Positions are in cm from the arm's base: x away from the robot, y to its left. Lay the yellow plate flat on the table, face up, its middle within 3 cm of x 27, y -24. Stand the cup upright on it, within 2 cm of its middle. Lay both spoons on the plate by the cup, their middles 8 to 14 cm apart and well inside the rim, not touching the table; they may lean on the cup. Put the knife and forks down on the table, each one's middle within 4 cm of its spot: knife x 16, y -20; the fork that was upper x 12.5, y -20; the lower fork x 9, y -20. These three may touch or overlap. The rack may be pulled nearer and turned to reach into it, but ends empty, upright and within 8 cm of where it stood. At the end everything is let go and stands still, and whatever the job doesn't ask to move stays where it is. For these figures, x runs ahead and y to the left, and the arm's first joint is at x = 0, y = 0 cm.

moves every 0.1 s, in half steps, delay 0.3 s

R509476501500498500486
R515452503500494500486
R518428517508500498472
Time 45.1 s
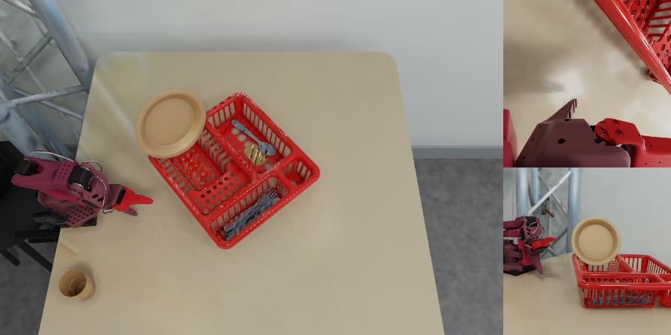C563 R440720332547587487416549522116

R518416531518504495479
R510424543523506494477
R504434548529508493486
R499440549532510495482
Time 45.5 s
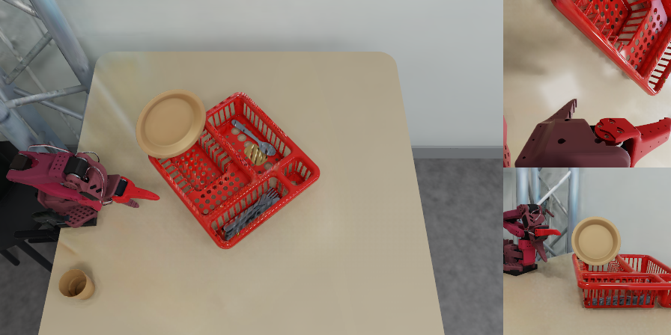C563 R445703336553584493420553527084

R494442549533508498488
R493448551532506499484
R492452552533504500489
R491462554534502503484
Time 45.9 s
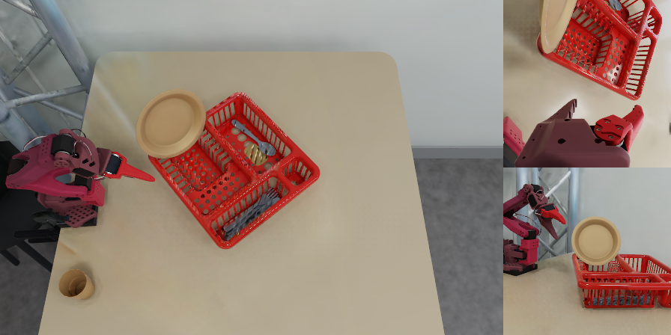C563 R444691344558581507425550544065

R493470555534502506489
R496484550528500509481
R498494539519498508486
R499498531516498505491
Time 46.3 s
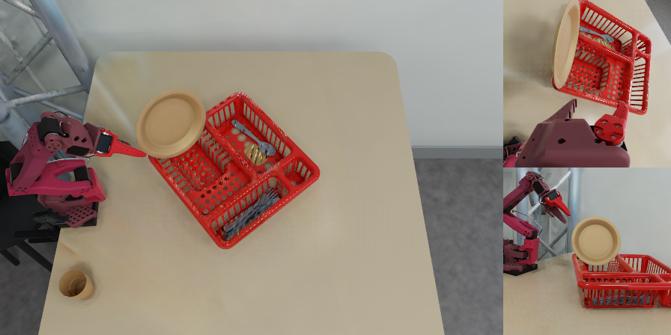C563 R443682355559576527428535559047

R500498526513500506500
R500502519507498504500
R501502517505498503500
R501502517507500504500
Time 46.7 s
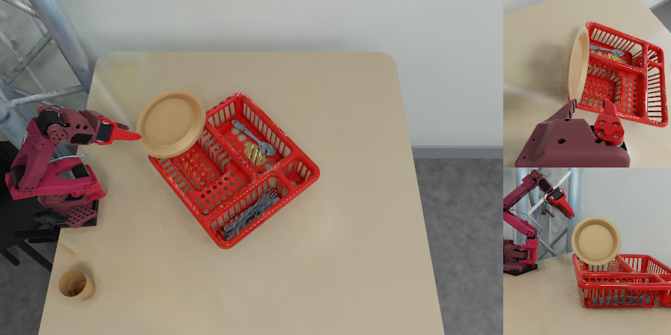C563 R442681362556574536427524563033

R499504516507500507500
R498506518506500509500
R500504519506500506500
R501504513
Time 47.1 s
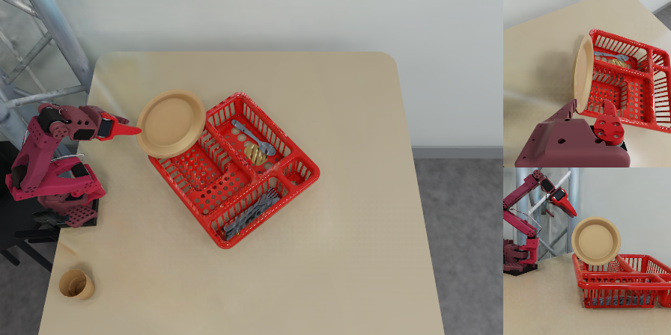C563 R442680364556572541427520565033

R500506507
R499506504
R499506504
R499504504
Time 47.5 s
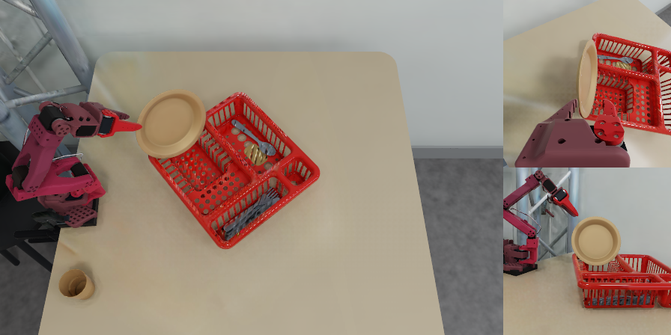C563 R442680366555571544426516566033

R501504503
R501504503
hold
hold
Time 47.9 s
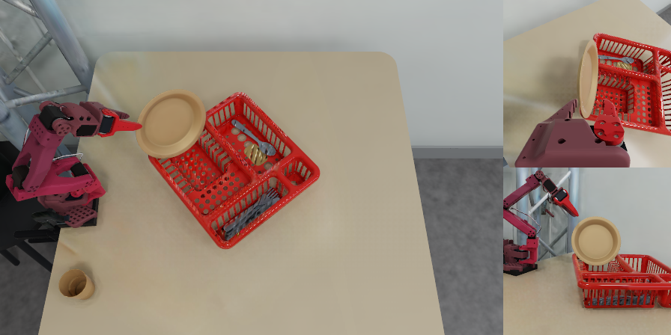C563 R442680367554572543426516566033

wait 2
R509520508499500502500
R521536516496498502500
R521542516495498504500
R517536514
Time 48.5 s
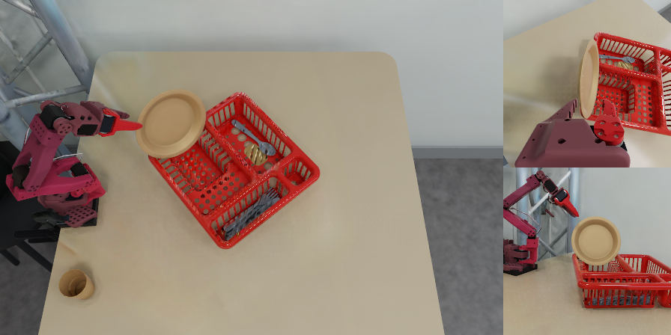C563 R443680368555571545426516565033

R507520507498500503468
R502508501498500503468
R500504500499500502480
hold
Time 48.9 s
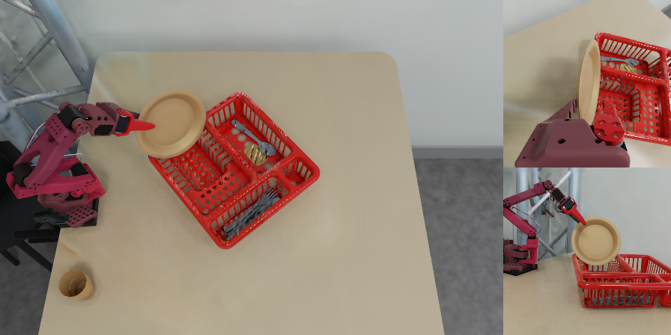C563 R447687371553573543426516565021

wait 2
R500484500504498493497
R500466500510500488497
R498452499515500481497
R500434500519498474497
R498438499518500476497
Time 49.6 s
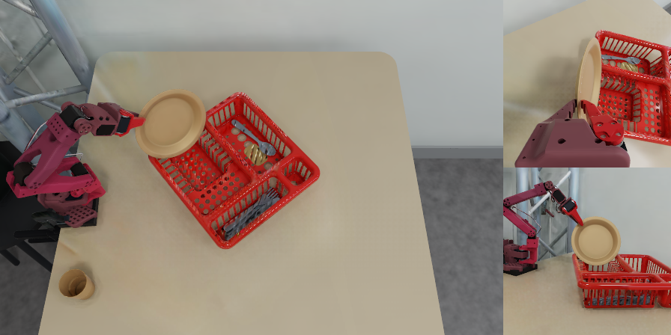C563 R447686371554572544426516565005

R498444499519500479497
R498464496512500486497
R496478495507500490497
R495484497504500493497
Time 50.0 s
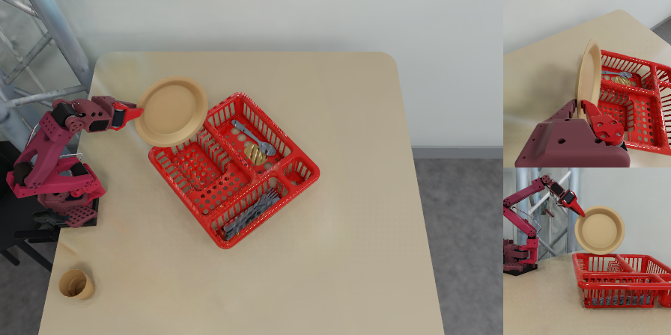C563 R448678372561562550428518567005

R495484497505500492497
R496484495505500492497
R496486495504500493497
R497490498
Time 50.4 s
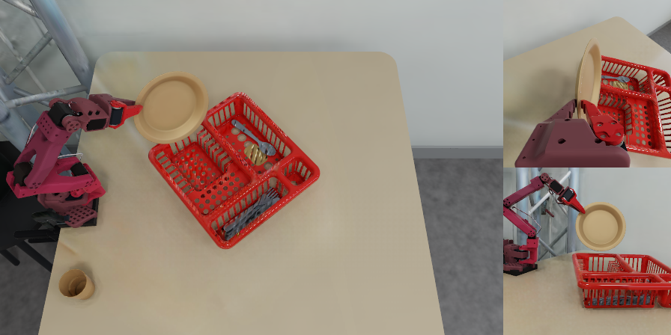C563 R448677372561561550428518567005

R498492499
R498494499
R498498499
hold
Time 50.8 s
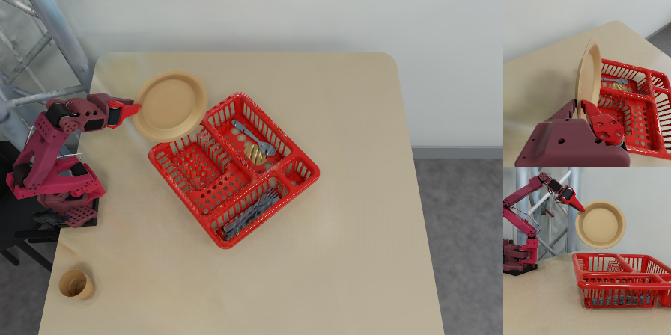C563 R447675371563559551428518567005

hold
hold
R518504490494504491497
R538508479488508482497
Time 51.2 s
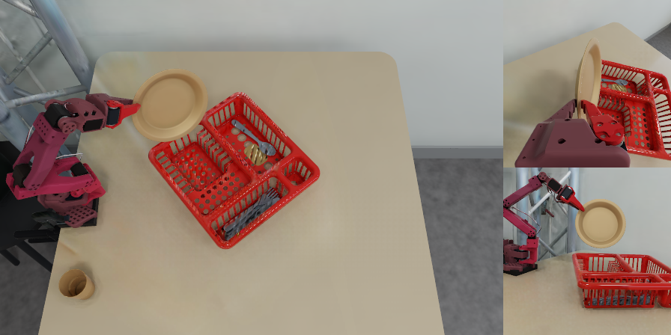C563 R447675371563558552428518567005

R550514468482512476497
R553520463475512476497
R552518457474512478497
R550520454473514480497
R547522450472514481497
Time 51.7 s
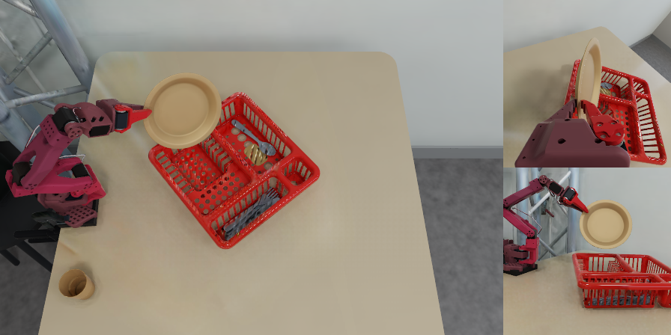C563 R455676367574552543435538566005

R545522446469516485497
R538526441470518487497
R533530435469518492497
R530536433467520495497
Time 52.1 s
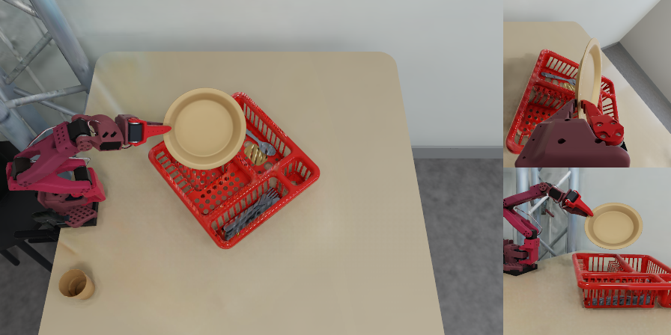C563 R465676355588540524454564561005

R529536430469520496497
R516532458482514502497
R513534458483514503497
R518538440476518501497
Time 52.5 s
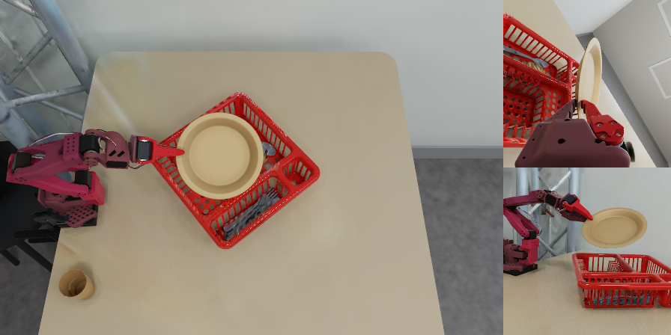C563 R471680343594535505468580551005

R512538448482516505497
R507542452485516509497
R507546438480518506497
R505548441483518508497
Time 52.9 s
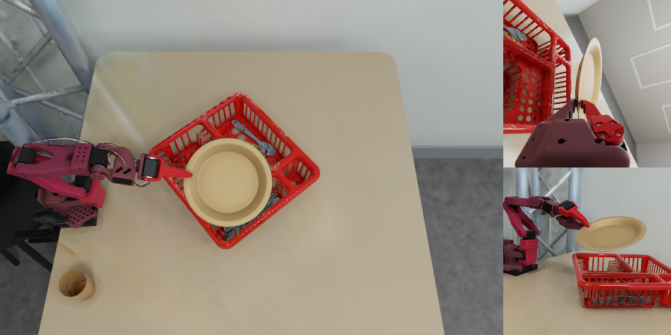C563 R474683334595531492475588542005

R499550444486518510497
R494554436487522508497
R489560433488522511497
R484560437488522511497
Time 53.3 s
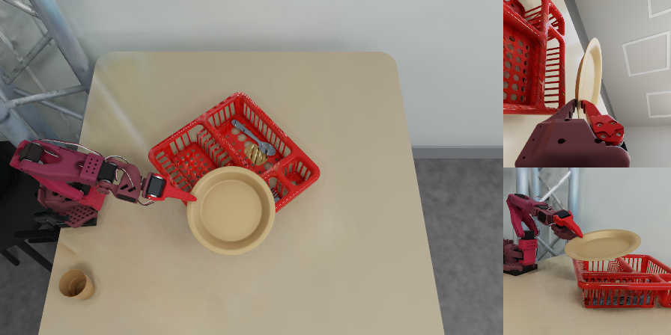C563 R475688324594527478481592533005

R479558438490522512497
R474560437490522512497
R482544462496514509497
R478544464497514512497
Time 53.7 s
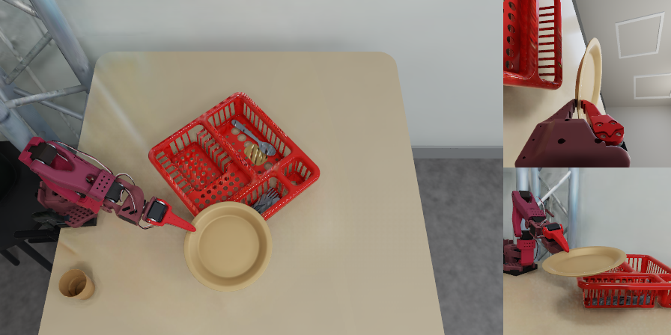C563 R473697310588525459484596524005

R472548448491520511497
R465556441491522511497
R477540466496514509497
R485538478498508506497
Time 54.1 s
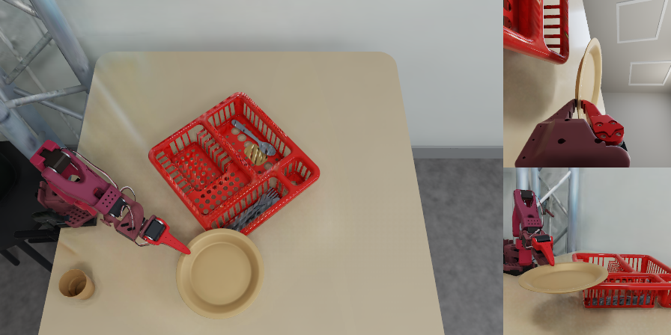C563 R468705301581526447482596520005

R486546481498508506497
R483552482502508508497
R487542487500506507497
R489528491501504506497
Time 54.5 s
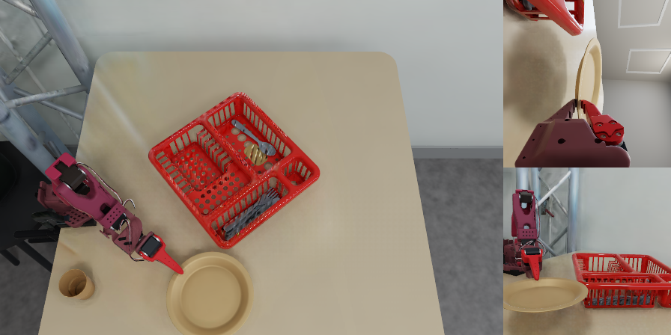C563 R466711296577525442482597518005

R492526495
R493528496
R491530496
R489526498
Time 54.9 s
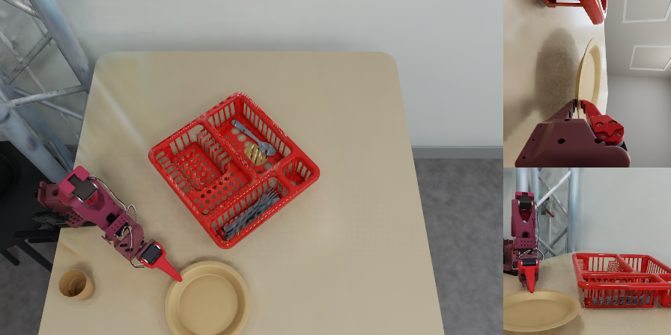C563 R466715295577525441481597517005

R492526497
R492528497
R491524499
R491518499502502504514
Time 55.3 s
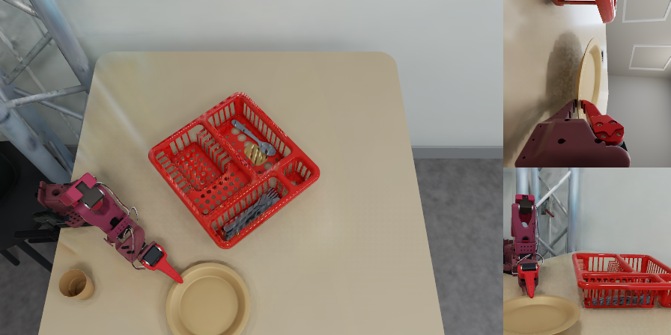C563 R466718295576526441481597517005

R492512497502502504508
R492512497502502504505
R489514498501502506500
R489514498501502506500
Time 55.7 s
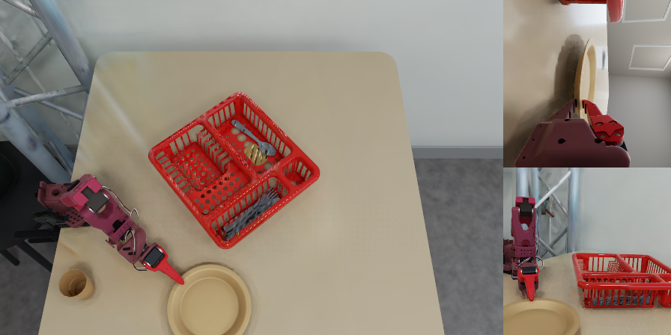C563 R466719295577525441482597517013

R493512500
R496508499503500502510
R497504501502500501510
R499502502500500500507
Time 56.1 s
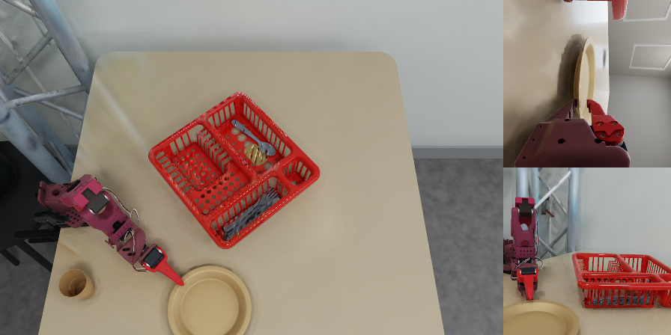C563 R465720295576526440480597517013

hold
hold
hold
hold
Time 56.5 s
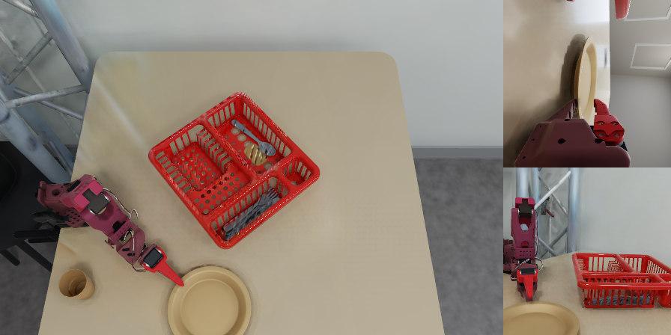C563 R465721294576526440480596518022

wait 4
R481492514
R462484528
R467462524512500515500
R482432512516502520500
R482422505511502527500
R476420501507500533500
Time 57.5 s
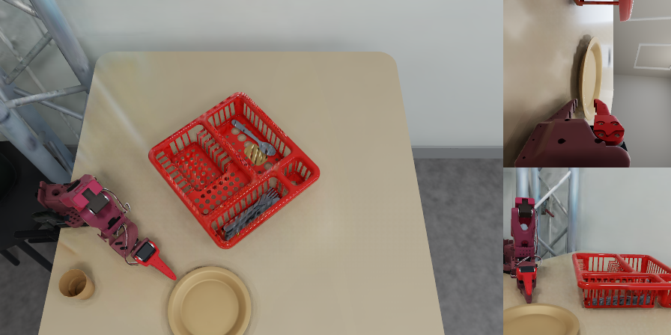C563 R460718298574533441475594522022

R466430497496498538500
R456442495490496541500
R456456490482494538500
R467470485481494526500
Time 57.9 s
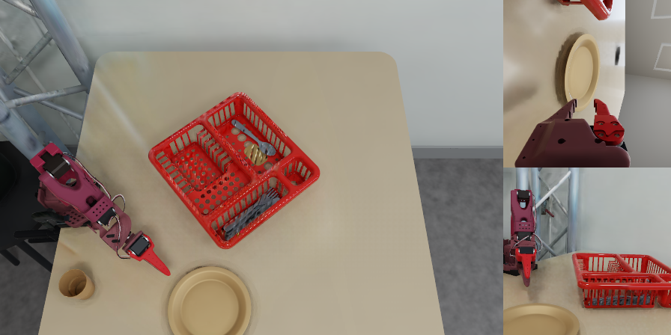C563 R455709298563553444453584526022

R468484486484494528500
R467488488484494528500
R466488490485492526500
R466488490485492526500
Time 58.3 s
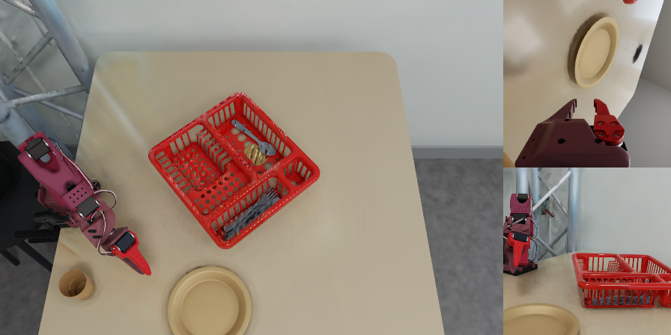C563 R448707296552562441433572516022

R467490492487490527500
R467490495489488528500
R467488495489488528500
R467490495490488527500
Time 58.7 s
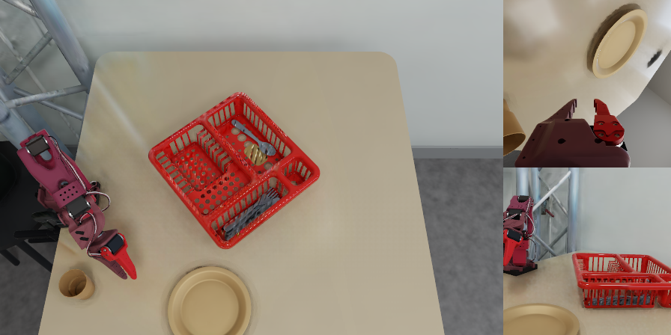C563 R441707295541568440417555506022

R466492497491488528500
R467490500493486529500
R467490502496486528500
R468490501495486526500
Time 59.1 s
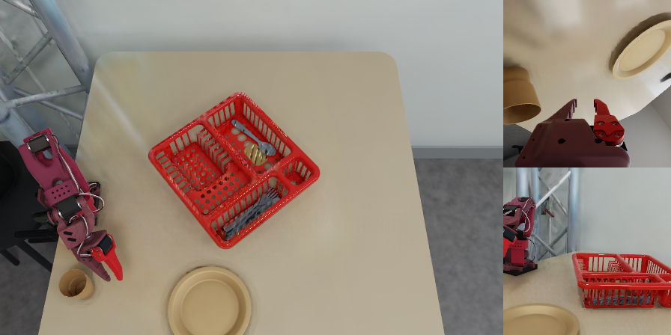C563 R432707294529575441405531493022

R481490500496492514500
R486490500495492511500
R483492503496490514500
R484492502497492512500
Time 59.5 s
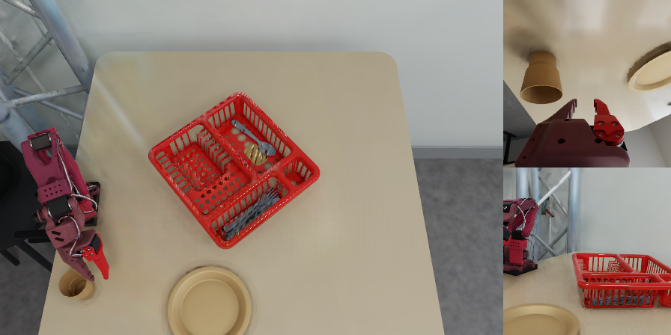C563 R427707295521580444402515484022

R486490500496492509500
R487492501496492509500
R486492503498492511500
R486490503498492511500
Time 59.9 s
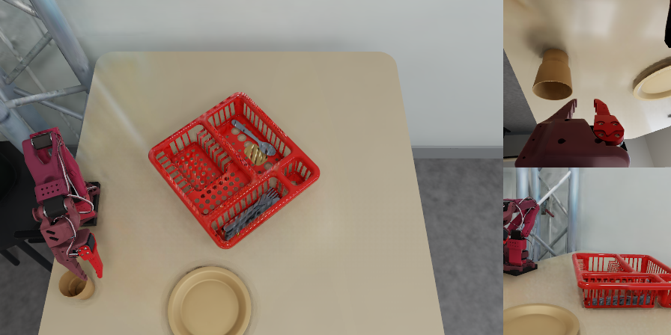C563 R424707295517582446403505477022

R493490500497496505500
R498492499
R500492500
R500492500
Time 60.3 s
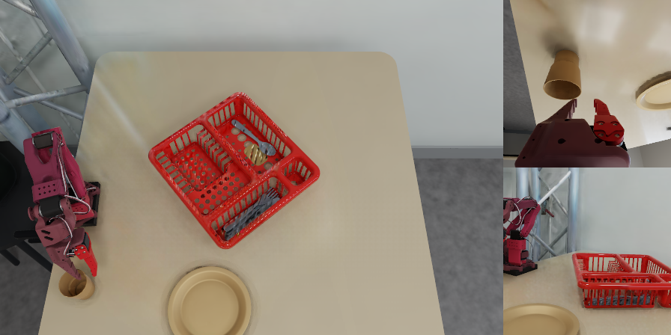C563 R422707296514584447404500473022

R500492500
R500492500
R500494500
hold
hold
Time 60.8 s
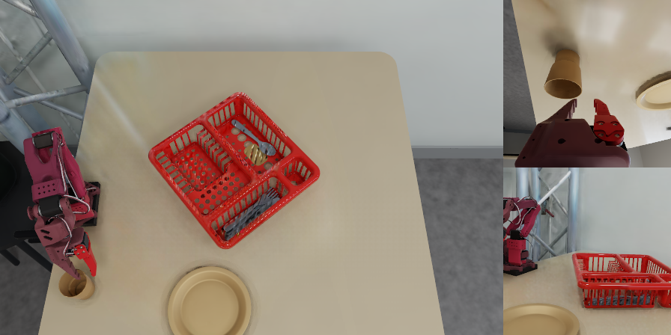C563 R422707296514583447404500473022

hold
hold
R501518498
R502532497
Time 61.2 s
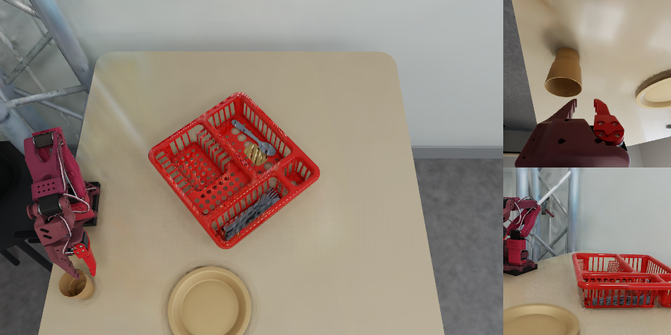C563 R422706296515583446404500473022

R503536499
R502530504
R502528504508498503500
R501530503508498503500
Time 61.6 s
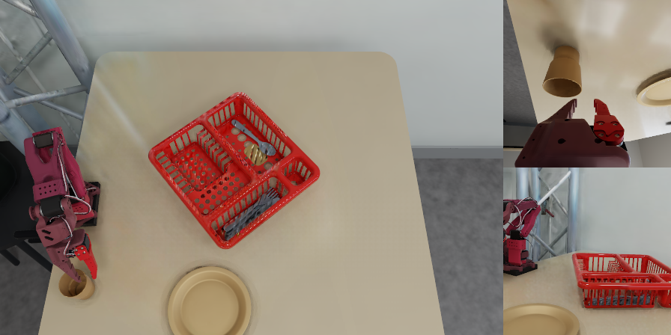C563 R422708294516580442404499473022

R501530503508500503500
R502528504509500501500
R501526506509500501500
R503520509508498503490
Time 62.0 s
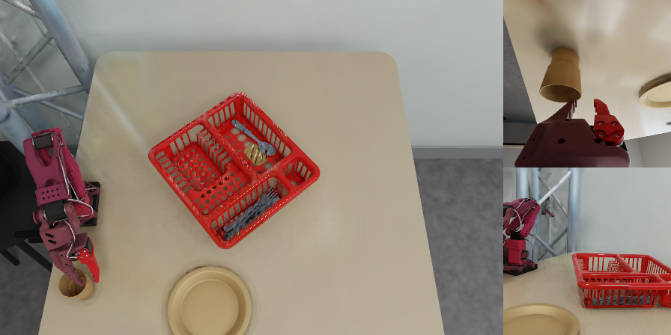C563 R422711293516579441404499473022

R506514509508494503490
R506512509506496502482
R505512511506496502487
R506512509506496502495
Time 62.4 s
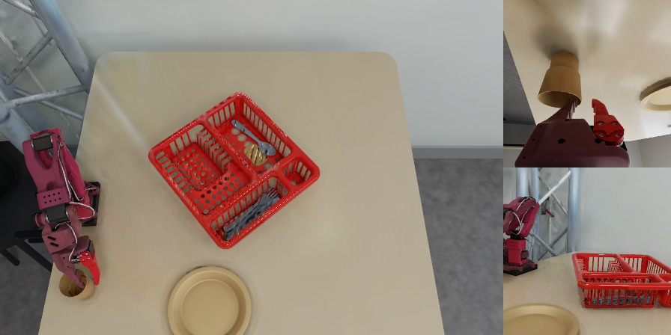C563 R422713293516580442404499473010

R504510508506496502500
R504510508506496502500
R504510508506498502500
R504510508506498502499
